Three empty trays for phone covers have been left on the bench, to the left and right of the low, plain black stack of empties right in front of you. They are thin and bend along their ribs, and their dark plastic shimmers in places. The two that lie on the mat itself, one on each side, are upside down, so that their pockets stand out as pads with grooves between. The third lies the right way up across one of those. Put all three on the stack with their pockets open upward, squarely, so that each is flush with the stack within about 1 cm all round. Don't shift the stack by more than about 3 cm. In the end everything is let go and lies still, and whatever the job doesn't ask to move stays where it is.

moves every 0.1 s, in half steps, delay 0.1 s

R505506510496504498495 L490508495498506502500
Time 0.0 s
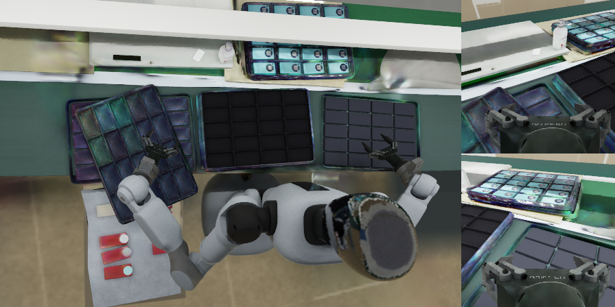C580 R709801294466558574592504539102e688769164 L482797292529557577593503462102e506769162

R511512523492508498495 L483518491496512504500
R515520545486514493485 L463538480489522509484
R522528562481520491488 L450552471485530511484e403428506
R523534580477524489476e667366524 L432564466481536513474e385408517
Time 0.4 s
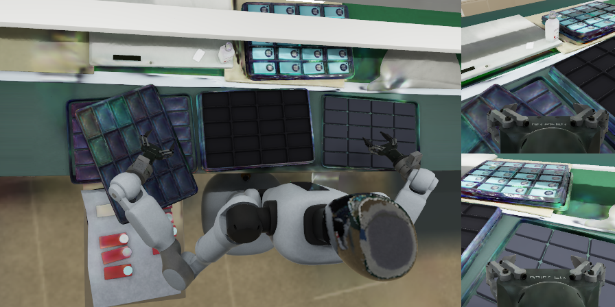C580 R713807301477567571596504527088e697765168 L477802289538562568585506447089e496763165

R530540592473528488482e735272553 L425576457477538515482
R541574589457534483472e751234626 L423576455477540515475
R544596593447540483481e714266704 L423574457479540517483e408416562
R552606599441544478472e671270775 L426568461481536515477e416412565
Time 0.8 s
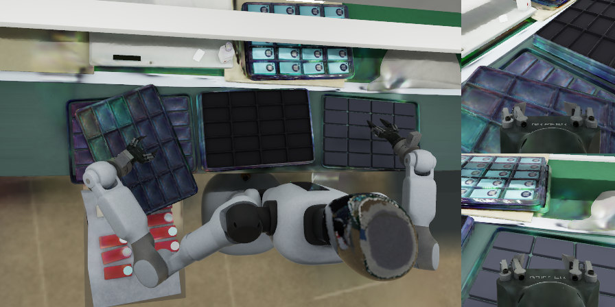C580 R718808320491574566599503511057e723740184 L463816282547576545563507423060e476748174

R564604602439546474481e606182885 L431568458479534515484
R586590600440548468472e520182922 L444556464483528511483
R616584601440554462481e440248917 L453542475487522509490e458444560
R612574607446552461477e389346872 L467528482492514505491e465440546
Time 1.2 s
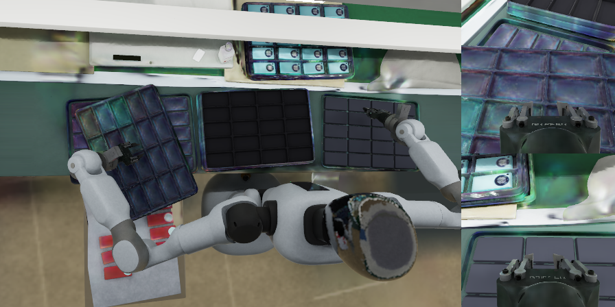C580 R723822334506590543599499490025e735708229 L452827276548584526544503410039e464736186

R581562619456544465485e362438812 L475522482492510505495
R541546609469528476487e376502723 L487514487496504502500
R525528582483514485494 L494504496
R532520534489512491492 Le491470509
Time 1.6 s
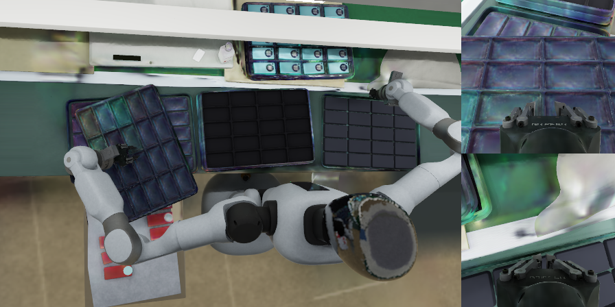C580 R734832351527595516593478470004e718696273 L449830273548585521540500408035e460729191

R520510527494508494495 Le489464511
R509502517 L498502496
R504500506
hold
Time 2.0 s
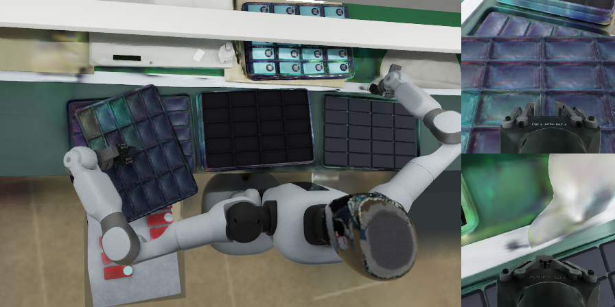C580 R736833355530594513591475468000e713699279 L449830273548585522540501408035e460726192

hold
hold
hold
hold
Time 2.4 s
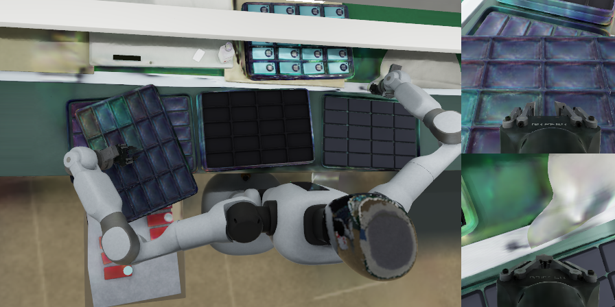C580 R736833355530594513591475468000e713700279 L449830273548585521540500408035e459725192

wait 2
R498504498
R498508496
R498510494
R497512492
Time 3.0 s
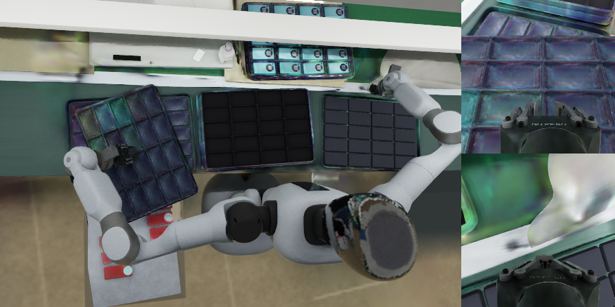C580 R736834354530594513591475467000e713700280 L449830273548585521540500408035e459725192

R499512492
R500508494
R500508496
R500510498e491502509
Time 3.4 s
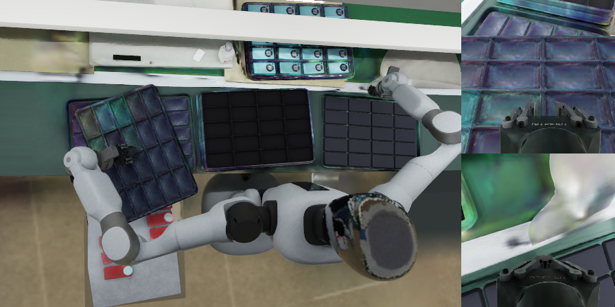C580 R735836353530594513591475467000e713701280 L449830273548585521540500408035e459725192

R500510498e489502509
R504510500
R504510502
R502508500
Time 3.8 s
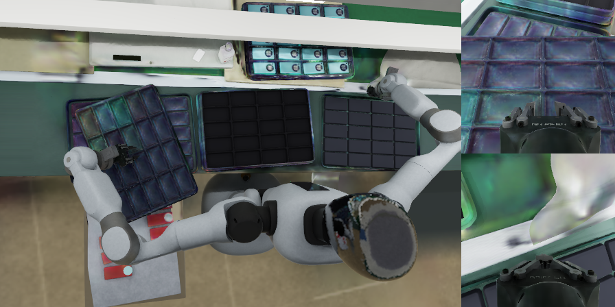C580 R735838353530594513591475468000e712701281 L449830273548585521540500408035e459725192

R500506500
R500508502
R500508502
R500506502
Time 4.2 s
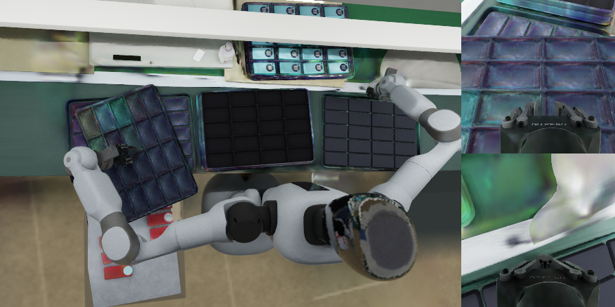C580 R735840353530594513591475468000e711702281 L449830273548585521540500408035e459725192

R500504502
R500506502
R500506504
R500506504
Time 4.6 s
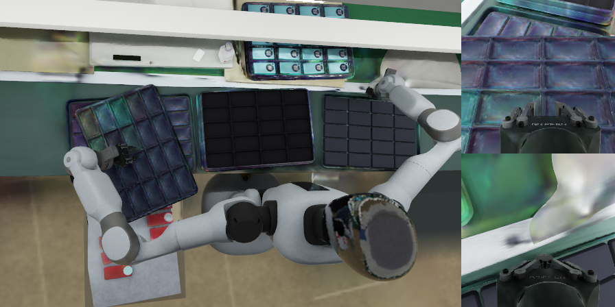C580 R736841353530594513591475468000e711703282 L449830273548585521540500408035e459725192

R500504504
R498506502
R498506502
R498506502
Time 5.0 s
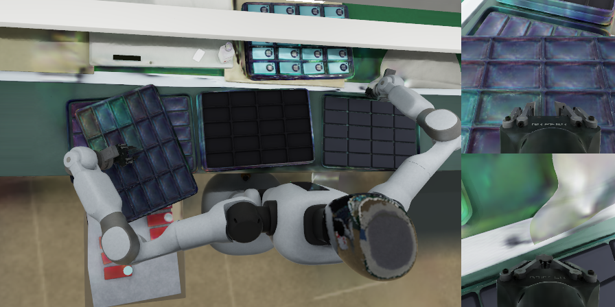C580 R736842353531594513591475467000e711704282 L449830273548585521540500408035e459725192

R500500500
R500500500
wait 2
L496504500
L494508500
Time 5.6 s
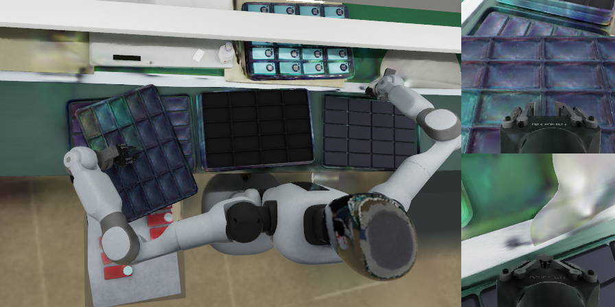C580 R736842353531594513591475467000e711704282 L449830274548585521540500408035e459725193

L492510498
L492510498500500502500e493480516
L492510500e491476517
L490510493
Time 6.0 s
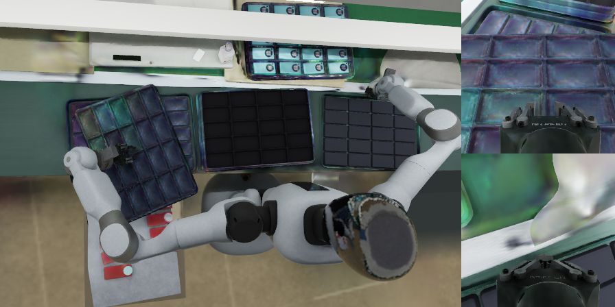C580 R736842354530594513591475467000e711704282 L448832274548585522540501408035e458723195

L490510493
L494512496
L496510500
L498510500
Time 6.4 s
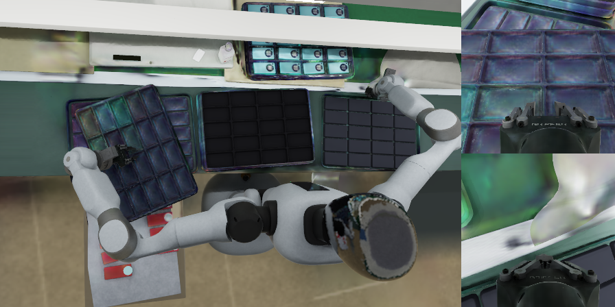C580 R736842354530594513591475467000e711704282 L447834273547585521540501408035e458721197

L498508500
L498506500e497490512
L498506500e495490514
L496508494
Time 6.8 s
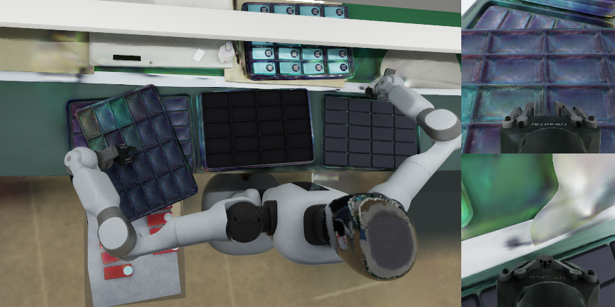C580 R736842354530594513591475467000e711704282 L447835274547585522539501408035e457720198

L496510494
L496508498
L496506500
L500500500
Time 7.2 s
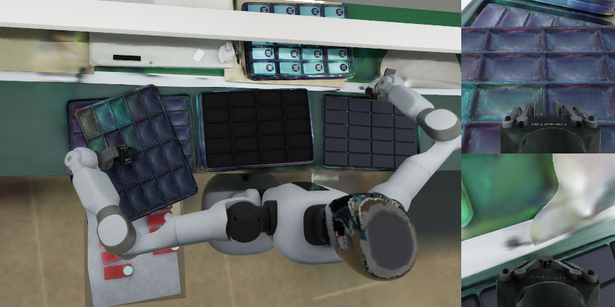C580 R736842354530594513591475467000e711704282 L447836273548585521539501408035e457720199

hold
hold
hold
L500502498500500500466
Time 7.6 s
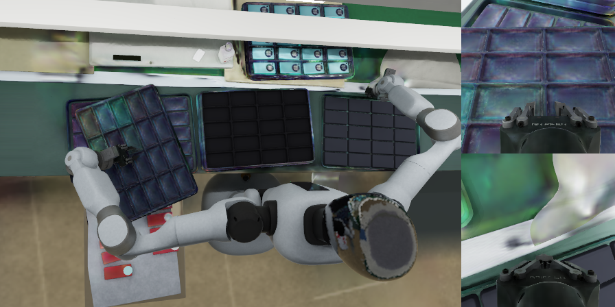C580 R736842354530594513591475467000e711704282 L447836273547585521540501408035e457720199

L500500498500500500466
L500500498500500500478
L500500500500500498492
L500492500500502498492
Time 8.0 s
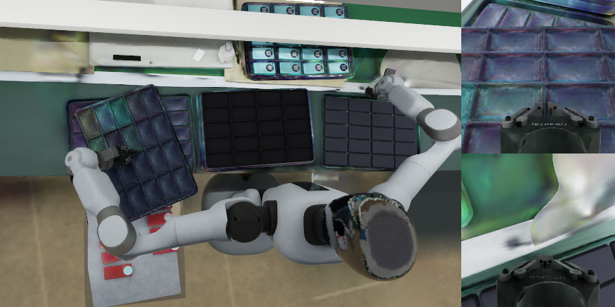C580 R736842354530594513591475467000e711704282 L447836273548585522540501408010e457720198

L498484500500502500492
L500468504
L502458502
L503446508
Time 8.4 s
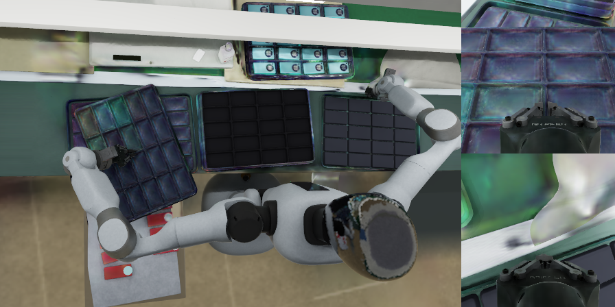C580 R736842354530594513591475467000e711704282 L447830273548585521539500408010e458720196

L503440510
L503446512
L501452512e500482494
L501468508e498476500
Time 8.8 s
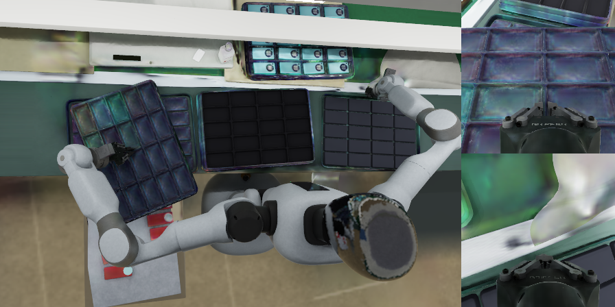C580 R736842354530594513591475467000e711704282 L447820275548585521540501408010e459720192

L502480504
L504490502
L502496502
hold
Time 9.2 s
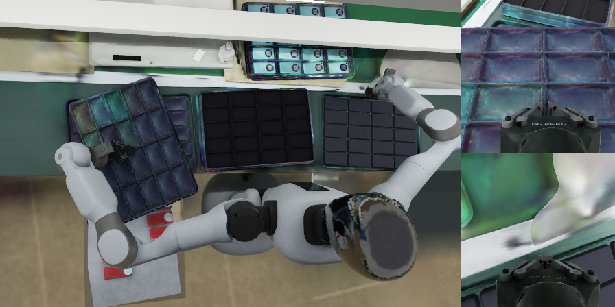C580 R736842354530594513591475467000e711704282 L447817275548585521539501408010e459718191

hold
R501498484 L512498507500492500492
R500494468 L523496513500484500492
R501496446 L548490531500474500492
R502498434 L567486544500464498492e515496457
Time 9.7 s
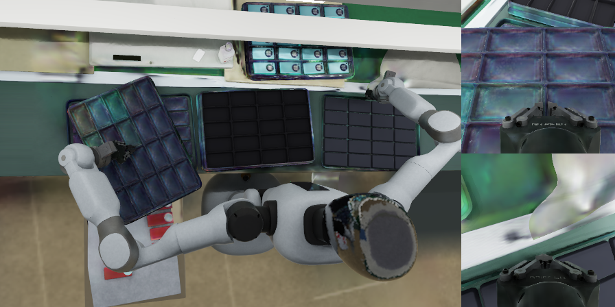C580 R735841349530594514591475468000e714701279 L450817278544586526551500414010e460719187

R501502424 L585482555502458498492e519500453
R499502422 L591482554500456500492
R499502424 L599480558502456498492
R498504428 L602478562504454498492
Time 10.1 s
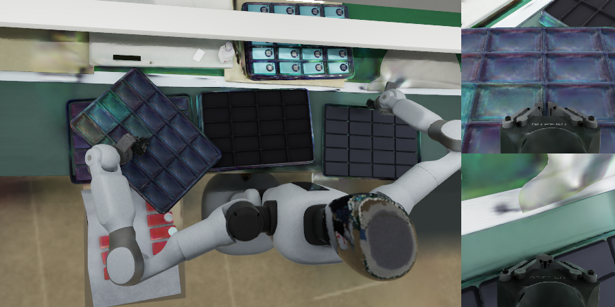C580 R736841335531594514591475468000e720697271 L466814289532586540578500438010e464720179

R497504446 L601480558502454498492
R498502460 L603478556502454498492
R499502478 L605478559502454498492e469428546
R501502486 L605486549498454500492e457420577
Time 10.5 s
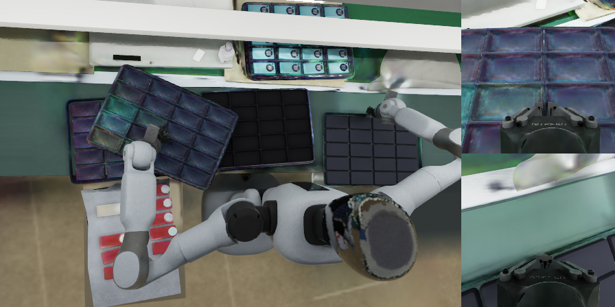C580 R735841328530594514591476468000e724695266 L483810302516585551595500469010e464721179

R502482494 L624490544496452502492e458458600
R502462496 L646492539496452502492e458482634
R502448496502502502514 L665496524496460500492e462484666
R500444492506504504505 L674500509494466500492e471474705
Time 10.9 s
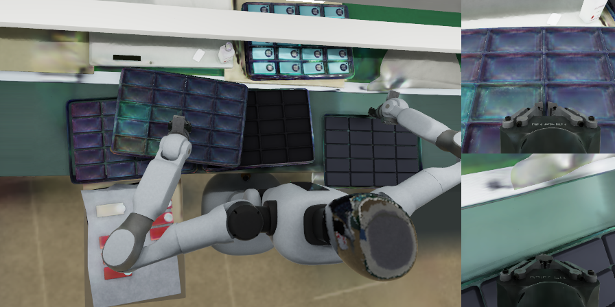C580 R736835327530595513591476468002e727693259 L503808312501584554600500498010e458713201

R500464462513512511505 L675504493494478502492e490470724
R498484440519518517500 L665508486496490500492e520476720
R498500408525524524506 L639506485
R487502421524520526506 L631506488
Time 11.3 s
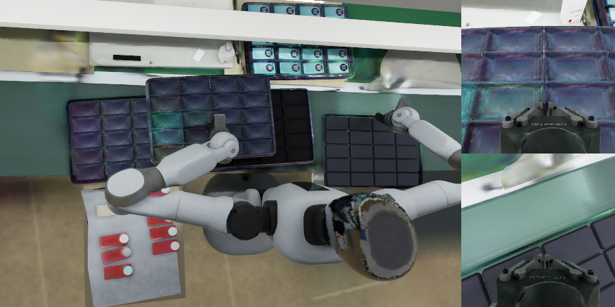C580 R739829316524595523589488456006e734691241 L535809311495585552599500510010e460709240

R478504438519518523500 L579506489
R494490436525520522507e476388502 L579504491e565484610
R510490404529526524506e465372512 L605506490e609482651
R516498375525528524509 L633504490
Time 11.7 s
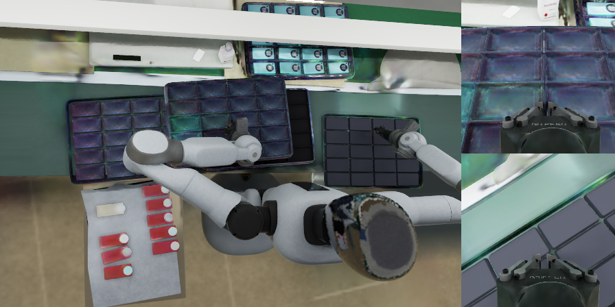C580 R735829302509592539580517443014e735686225 L556810308495586551600500509010e476708269

R510500374524526526506 L627508492
R508500378524526526509 L617510491e644502603
R507502380526528526507 L607508495e639488581
R507502382526530528510 L576508505
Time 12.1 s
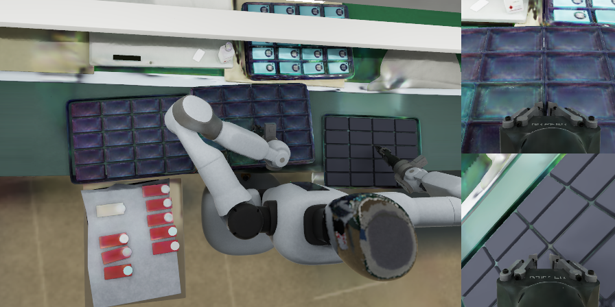C580 R735827279500582557562545436025e733679224 L581812305496586551600500508010e502709293

R507506380526530528507 L552516505
R509506382526528526510 L522526501e555490519
R505508382526526528507e524580471 L508532502e543482515
R507508382526526528509e520582435 L495516510
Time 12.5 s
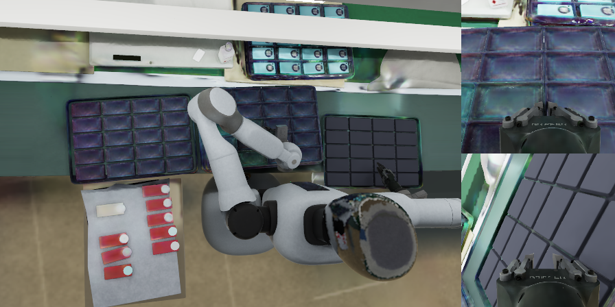C580 R736826257497567574536570438036e736688218 L588817304496586551600500508010e515708299

R507508386526528528506 L498504508
R505502394530528528509e503582390 L500498504
R499502388536530532506e489588361 L500498504e514482503
R493506389536530534507e471582330 L500498504e514480503
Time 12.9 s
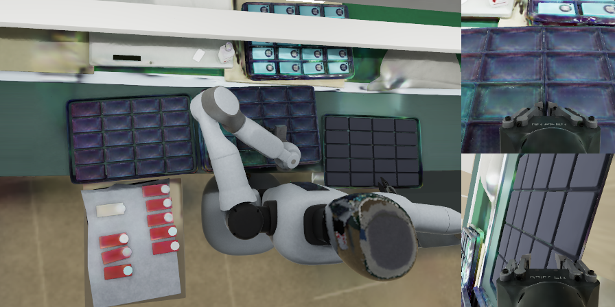C580 R738825242500557582520580444046e737698203 L587818304495586551600500509010e517707299

R487512391536530534500e452578305 L500498506
R478520406530526532500e445574318
R470530432522520527500e445568352
R484522471511512513500e467540426
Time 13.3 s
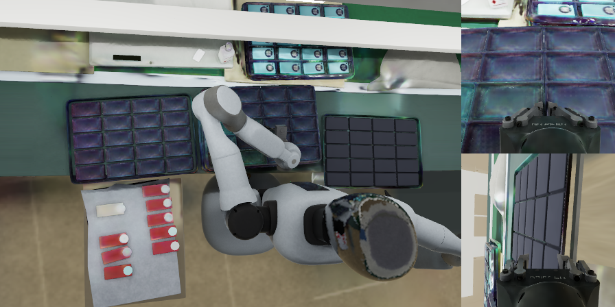C580 R736826225503544590498590456050e732704183 L587818305495586552600500509010e518705299

R504506500
R504502504
hold
hold
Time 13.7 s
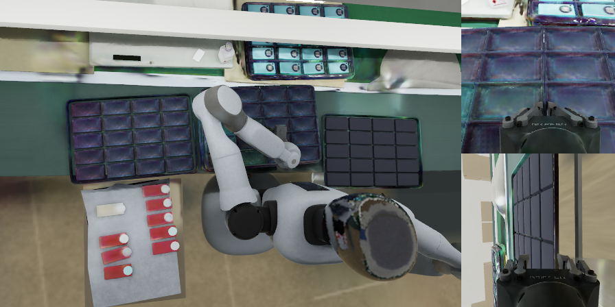C580 R737827226504542590497591458050e727711174 L587818305495586551600500509010e518706299

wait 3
R502518498506498498500 L496514502
R504534496512498499500 L490528503500502500491
R510556495518498499500e435600416 L490540499
R512570497522498497500e415636417 L494544498
R525554520520502495500 L498540498
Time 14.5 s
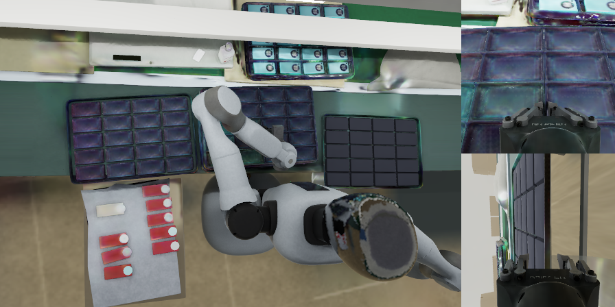C580 R736837224501532595498595468050e720724165 L586824306496585552600500508010e519708300

R517538543514502497500 L498536498
R508516561506500496500e471538484 L498520498500500500517
R500504566e471516476 L500508498500500500517
R507488573 L500502498500500500514
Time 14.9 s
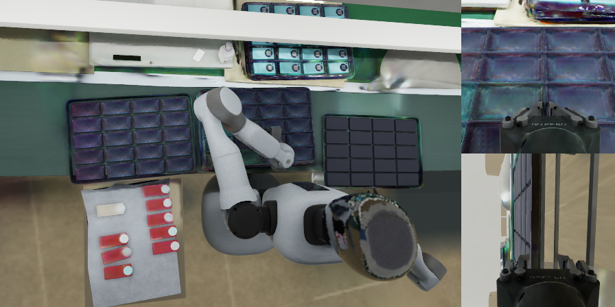C580 R738843235502527596500596473050e713737161 L586828306496585552600500508021e520712300

R501488574 L500502496
R498492560e487510491 L500502496
R499492548e481514487 L500504496
R505492522504502500460 L498502498
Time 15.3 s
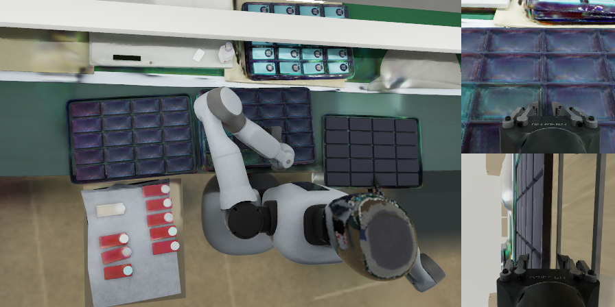C580 R738842246502527596500596473050e711738159 L586828306496585552600500508025e520712300

R499494510502500502460
R500498502500500500462
R500502500498500500477
R500504498498500500477
